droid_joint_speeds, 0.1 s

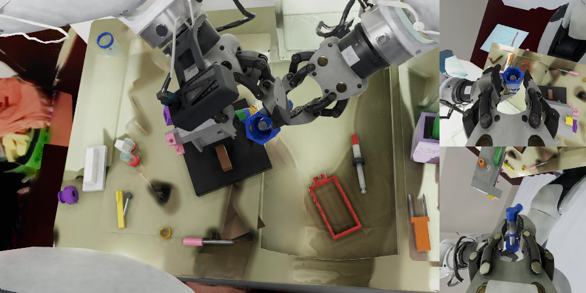R joints 27 -49 -53 -82 100 29 69, 360 -123 257, -37 79 -49, -69 -59 -42, 20. L joints -26 -81 31 -78 71 -40 52, 308 -113 323, -52 -59 -62, -40 81 -43, 43. Camera 105 -205 847, 31 25 -92, 11 -97 -23

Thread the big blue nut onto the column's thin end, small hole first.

[0.00, 0.00, 0.00, 0.00, 0.00, 0.00, 0.00, 1.00, 0.08, -0.07, 0.04, 0.16, 0.09, 0.04, 0.09, 1.00]
